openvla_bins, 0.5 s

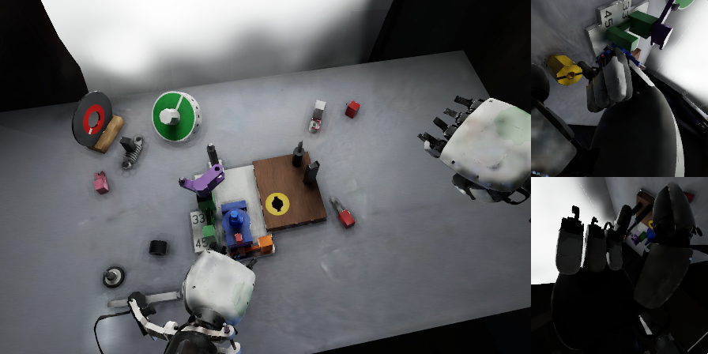R 271 -19 507, -31 35 89, 67 74 -6, 34, tips 43 104 69, 46 44 74, 27 74 4, 40 74 -9, 51 73 -27. L -78 207 576, 33 50 80, 31 -86 40, 40, tips 35 -106 71, 35 -40 72, 12 -75 5, 24 -77 -10, 38 -77 -26. Camera 640, 0 -43 -90

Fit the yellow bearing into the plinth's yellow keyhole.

128 128 128 128 128 128 107 128 128 128 128 128 128 128 128 128 128 128 128 128 128 128 128 127 128 130 127 128 0 129 132 127 128 125 127 128 128 128 128 128 128 128 128 128
